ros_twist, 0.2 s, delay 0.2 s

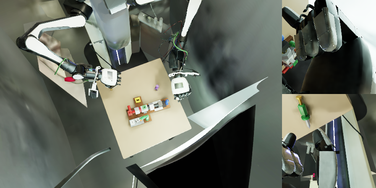R 243 -116 61, -51 35 -79, -51 -86 -5, 34, tips 43 103 66, 46 44 72, 22 75 5, 35 74 -9, 46 75 -28. L 479 224 75, 9 -35 -93, 93 -31 20, 35, tips 38 -104 73, 39 -44 75, 22 -73 14, 36 -74 -2, 51 -73 -16. Camera 766 -135 1452, -26 10 -96, 37 93 0

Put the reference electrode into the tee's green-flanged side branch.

right_twist: {linear: {x: -0.002, y: -0.011, z: -0.010}, angular: {x: 0.00, y: -0.01, z: 0.02}}
right_gripper: {position: 0.032}
right_thumb: {thumb_x: 0.000, thumb_y: 0.000, thumb_z: 0.000}
right_index: {index_x: 0.000, index_y: 0.000, index_z: 0.000}
right_middle: {middle_x: 0.000, middle_y: 0.000, middle_z: 0.000}
right_ring: {ring_x: 0.000, ring_y: 0.000, ring_z: 0.000}
right_little: {little_x: 0.000, little_y: 0.000, little_z: 0.000}
left_twist: {linear: {x: 0.000, y: 0.000, z: 0.000}, angular: {x: 0.00, y: 0.00, z: 0.00}}
left_gripper: {position: 0.040}
left_thumb: {thumb_x: 0.000, thumb_y: 0.000, thumb_z: 0.000}
left_index: {index_x: 0.000, index_y: 0.000, index_z: 0.000}
left_middle: {middle_x: 0.000, middle_y: 0.000, middle_z: 0.000}
left_ring: {ring_x: 0.000, ring_y: 0.000, ring_z: 0.000}
left_little: {little_x: 0.000, little_y: 0.000, little_z: 0.000}
